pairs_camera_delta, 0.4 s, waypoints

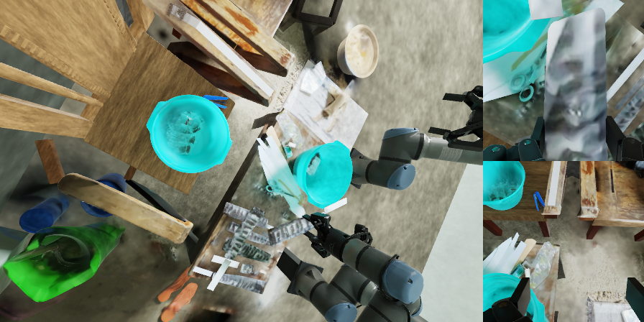R 484 -120 509, -74 -33 59, 44 -90 5, 88. L 226 223 714, -43 -14 89, 7 98 19, 56. Camera 722, 40 13 -91

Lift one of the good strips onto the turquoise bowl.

L: position x=+97 y=-134 z=+49 rotation rx=-12.8 ry=-2.3 rz=+27.1 grip=-41
